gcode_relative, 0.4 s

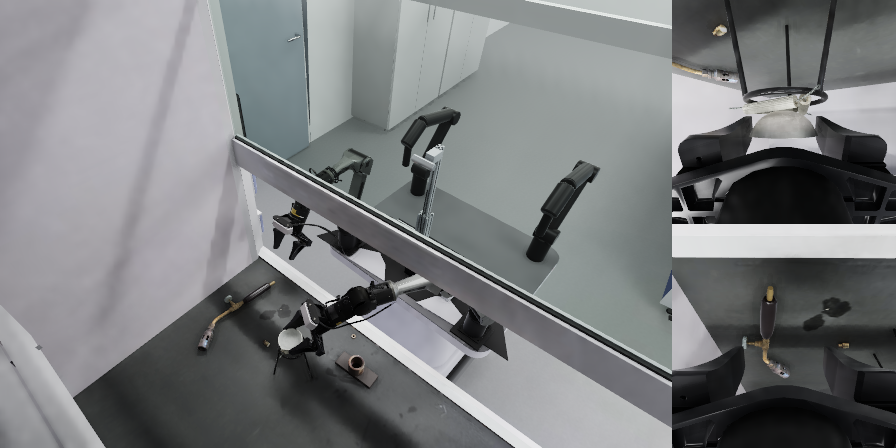R 337 -282 152, 58 2 -81, -4 100 0, 70. L 546 -15 156, 77 -44 -47, 50 87 0, 66. Camera 889 480 1155, -53 -50 -69, -69 73 0

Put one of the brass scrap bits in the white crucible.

T1 G91 G1 X0.0 Y0.0 Z0.0 A0.0 B0.0 C0.0 S70.1
T2 G91 G1 X-0.2 Y-1.2 Z0.0 A0.3 B-0.1 C-0.3 S83.2
